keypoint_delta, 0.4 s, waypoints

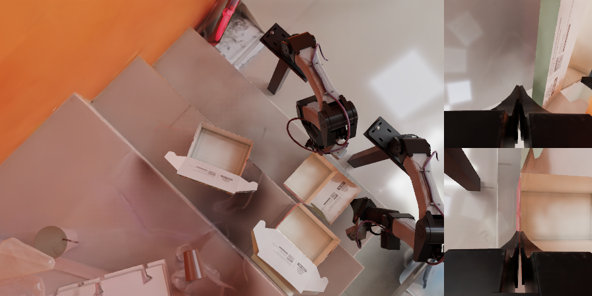R 379 1634 188, 49 65 -58, -68 -13 -72, 1. L 486 1637 5, -59 80 13, -62 -54 56, 0. Camera 1543, 0 99 13, 100 0 0

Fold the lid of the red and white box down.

R500500500497499497503500503 L480462515478472514474477516
